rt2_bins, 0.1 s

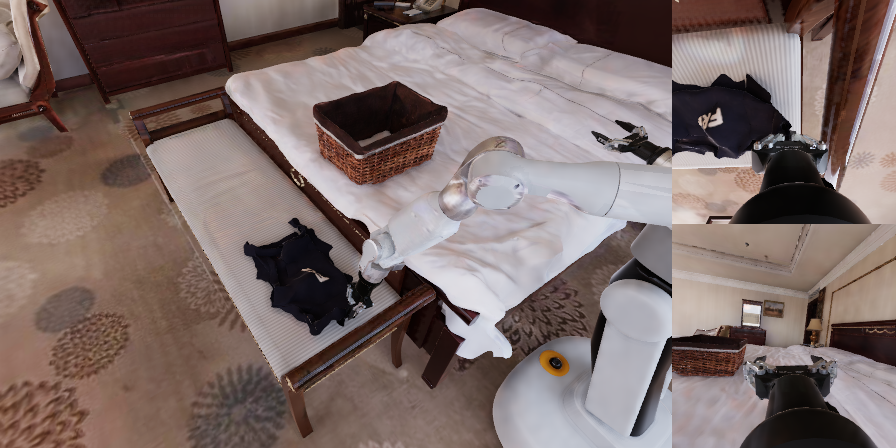R 416 -338 277, 99 -11 3, -11 -99 10, 101. L 445 602 -89, 3 35 -94, -100 3 -2, 9. Camera 11 915 884, 58 -36 -73, -53 -85 0

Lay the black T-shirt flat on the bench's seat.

0 128 128 128 128 128 128 0 128 128 125 128 129 128 255
